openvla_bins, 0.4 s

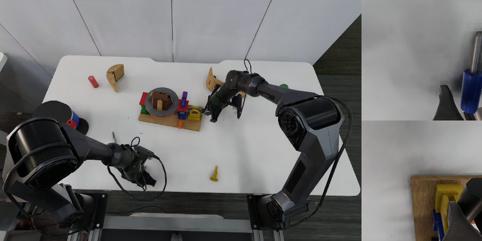R 115 -42 772, -31 38 87, -18 88 -44, 20. L -170 231 716, -8 54 84, 91 38 -15, 41. Camera 765, 2 -44 -90

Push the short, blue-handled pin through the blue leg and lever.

128 128 128 128 128 128 0 128 127 128 130 129 129 0
